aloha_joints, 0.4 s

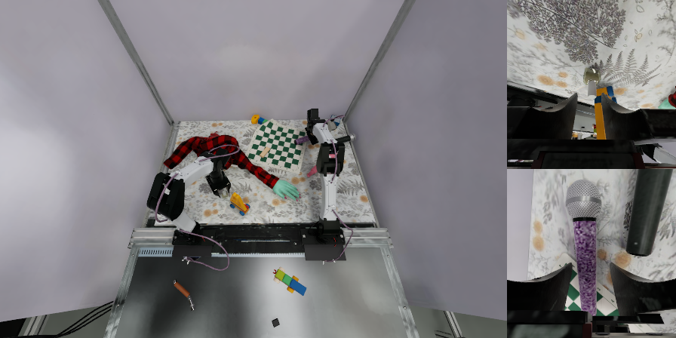R joints 0 148 128 -42 28 68, 596 -354 29, 43 -46 -78, -90 -33 -30, 70. L joints -25 92 61 -60 0 -56, 210 175 64, -2 1 -100, 51 -86 -2, 45. Camera -184 5 957, 51 1 -86, 0 -100 -2
[-0.438, 1.610, 1.058, -1.039, -0.008, -0.977, 0.49, 0.005, 2.575, 2.230, -0.734, 0.481, 1.189, 0.76]

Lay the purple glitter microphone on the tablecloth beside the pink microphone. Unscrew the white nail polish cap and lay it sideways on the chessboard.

[-0.444, 1.633, 1.057, -1.013, -0.008, -0.949, 0.50, 0.005, 2.554, 2.214, -0.704, 0.481, 1.189, 0.76]
